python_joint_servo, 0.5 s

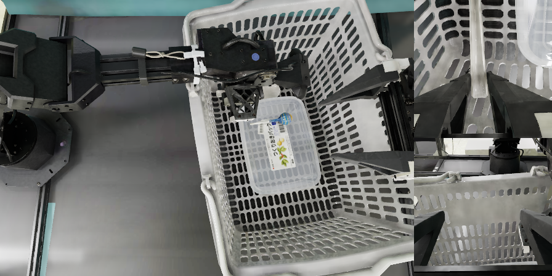R joints 5 -50 55 1 3 -1, -29 -158 320, -9 99 -15, 100 9 0, 66. L joints 8 40 -34 11 95 0, 114 -15 97, 16 22 -96, -97 -12 -19, 14. Camera -135 1 684, 24 4 -97, 2 -100 -4
right.servo_j([0.087, -0.870, 0.966, 0.021, 0.053, -0.014])
right.gripper.move(0.066)
left.servo_j([0.139, 0.704, -0.587, 0.190, 1.655, 0.001])
left.gripper.move(0.014)

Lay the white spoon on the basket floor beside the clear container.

right.servo_j([0.195, -0.654, 0.695, -0.087, 0.507, 0.073])
left.servo_j([0.145, 0.717, -0.559, 0.190, 1.623, -0.006])
left.gripper.move(0.024)
